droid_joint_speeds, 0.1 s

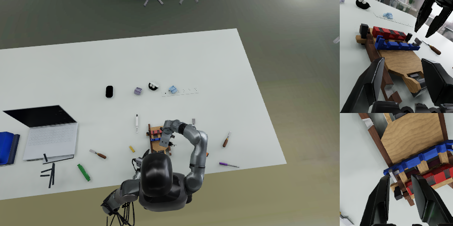R joints -119 -37 119 13 23 -22 52, 272 -29 88, -9 11 -99, 37 93 7, 27. L joints 12 47 -49 -17 -33 -39 11, 188 64 65, 88 -47 -7, -42 -83 36, 48. Camera 24 -35 1083, 38 -3 -93, -7 -100 0

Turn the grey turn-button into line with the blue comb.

[-0.07, 0.03, 0.04, -0.04, -0.56, -0.33, -0.17, 0.66, 0.00, 0.00, 0.00, 0.00, 0.00, 0.00, 0.00, 0.39]
